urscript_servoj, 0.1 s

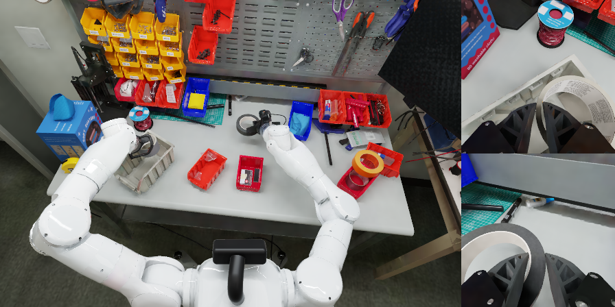R joints -19 -58 26 -76 87 44 -33, 724 -107 106, 79 17 -60, 22 -98 1, 18. L joints -63 -41 72 -89 -165 36 38, 546 403 154, 47 16 -87, 40 -92 5, 8. Camera -100 27 1089, 55 -1 -84, 0 -100 1
servoj([-0.3309, -1.0131, 0.4574, -1.3202, 1.5228, 0.7621, -0.5714]) # right
rq_move(196) # right
servoj([-1.1038, -0.7132, 1.2555, -1.5524, -2.8735, 0.6229, 0.6706]) # left
rq_move(229) # left

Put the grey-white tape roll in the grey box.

servoj([-0.3545, -0.8999, 0.4764, -1.4880, 1.5452, 0.7823, -0.5527]) # right
rq_move(255) # right
servoj([-1.0391, -0.6787, 1.2331, -1.5882, -2.8583, 0.5528, 0.6949]) # left
rq_move(255) # left
